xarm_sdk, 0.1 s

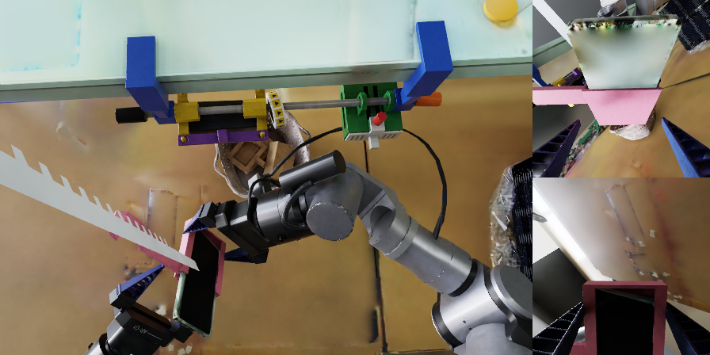R 311 115 178, -12 77 -63, -45 -61 -65, 94. L 239 152 197, 70 -69 16, -45 -61 -65, 102. Camera 253 2 924, 24 0 -97, 0 -100 0
right.set_servo_cartesian([311.0, 115.1, 177.9, -133.7, 25.0, -12.9])
right.set_gripper_position(772)
left.set_servo_cartesian([238.7, 151.6, 196.5, -75.8, -48.2, -145.4])
left.set_gripper_position(842)

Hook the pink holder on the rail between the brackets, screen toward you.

right.set_servo_cartesian([311.1, 114.9, 177.6, -133.7, 25.0, -12.9])
right.set_gripper_position(434)
left.set_servo_cartesian([238.7, 154.5, 192.4, -76.7, -48.2, -144.5])
left.set_gripper_position(844)
